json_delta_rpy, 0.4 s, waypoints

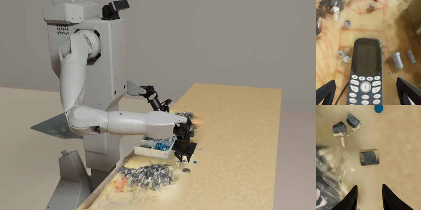R 600 -274 81, -1 32 -95, 100 -2 -2, 32. L 335 213 54, 60 -12 -79, -19 -98 0, 78. Camera 973 -1651 874, -33 88 -34, 94 35 0

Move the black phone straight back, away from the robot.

{"right": {"position": {"x": 0.3, "y": -0.8, "z": 1.4}, "rotation": {"roll": 0.0, "pitch": -0.1, "yaw": 0.0}, "grip": 0.37}, "left": {"position": {"x": 19.0, "y": -1.3, "z": -16.4}, "rotation": {"roll": 0.5, "pitch": -0.7, "yaw": -3.1}, "grip": 0.77}}
